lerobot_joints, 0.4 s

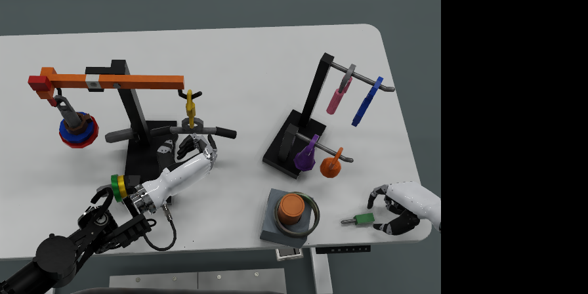R joints 1 -63 52 70 -97 4 31, 313 -388 33, -6 79 -61, 100 8 -1, 34, tips -68 112 187, -75 169 204, -73 119 151, -92 124 140, -112 128 130. L joints -29 6 -36 -71 -121 12 15, 470 -15 143, 90 -8 -42, -9 -100 0, 60, tips 48 103 185, 50 195 193, 53 127 144, 74 131 135, 95 135 126. Camera 82 -48 894, 44 -3 -90, -7 -100 0
{"right_j1.pos": 1.4, "right_j2.pos": -63.0, "right_j3.pos": 51.7, "right_j4.pos": 69.8, "right_j5.pos": -97.3, "right_j6.pos": 4.5, "right_j7.pos": 31.3, "right_grip.pos": 37, "right_thumb_x.pos": -67.8, "right_thumb_y.pos": 111.5, "right_thumb_z.pos": 186.9, "right_index_x.pos": -75.3, "right_index_y.pos": 169.3, "right_index_z.pos": 204.4, "right_middle_x.pos": -72.6, "right_middle_y.pos": 119.0, "right_middle_z.pos": 151.0, "right_ring_x.pos": -92.1, "right_ring_y.pos": 123.8, "right_ring_z.pos": 140.1, "right_little_x.pos": -111.7, "right_little_y.pos": 128.4, "right_little_z.pos": 129.9, "left_j1.pos": -28.8, "left_j2.pos": 5.7, "left_j3.pos": -35.5, "left_j4.pos": -71.2, "left_j5.pos": -121.4, "left_j6.pos": 11.7, "left_j7.pos": 15.3, "left_grip.pos": 66, "left_thumb_x.pos": 48.4, "left_thumb_y.pos": 102.6, "left_thumb_z.pos": 184.8, "left_index_x.pos": 50.3, "left_index_y.pos": 195.0, "left_index_z.pos": 193.4, "left_middle_x.pos": 53.1, "left_middle_y.pos": 126.6, "left_middle_z.pos": 143.5, "left_ring_x.pos": 74.0, "left_ring_y.pos": 130.9, "left_ring_z.pos": 134.9, "left_little_x.pos": 94.5, "left_little_y.pos": 134.5, "left_little_z.pos": 126.3}

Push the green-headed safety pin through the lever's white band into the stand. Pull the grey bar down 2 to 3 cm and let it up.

{"right_j1.pos": 2.1, "right_j2.pos": -58.7, "right_j3.pos": 50.1, "right_j4.pos": 67.8, "right_j5.pos": -99.4, "right_j6.pos": 2.8, "right_j7.pos": 29.8, "right_grip.pos": 0, "right_thumb_x.pos": -67.0, "right_thumb_y.pos": 116.7, "right_thumb_z.pos": 184.8, "right_index_x.pos": -75.6, "right_index_y.pos": 159.9, "right_index_z.pos": 203.3, "right_middle_x.pos": -72.6, "right_middle_y.pos": 119.0, "right_middle_z.pos": 150.9, "right_ring_x.pos": -92.1, "right_ring_y.pos": 123.8, "right_ring_z.pos": 140.1, "right_little_x.pos": -111.7, "right_little_y.pos": 128.4, "right_little_z.pos": 129.9, "left_j1.pos": -33.2, "left_j2.pos": 3.4, "left_j3.pos": -36.5, "left_j4.pos": -63.7, "left_j5.pos": -122.7, "left_j6.pos": 15.6, "left_j7.pos": 17.2, "left_grip.pos": 26, "left_thumb_x.pos": 48.7, "left_thumb_y.pos": 106.3, "left_thumb_z.pos": 185.0, "left_index_x.pos": 51.5, "left_index_y.pos": 187.0, "left_index_z.pos": 194.9, "left_middle_x.pos": 53.1, "left_middle_y.pos": 126.6, "left_middle_z.pos": 143.5, "left_ring_x.pos": 73.9, "left_ring_y.pos": 130.9, "left_ring_z.pos": 134.8, "left_little_x.pos": 94.5, "left_little_y.pos": 134.5, "left_little_z.pos": 126.3}
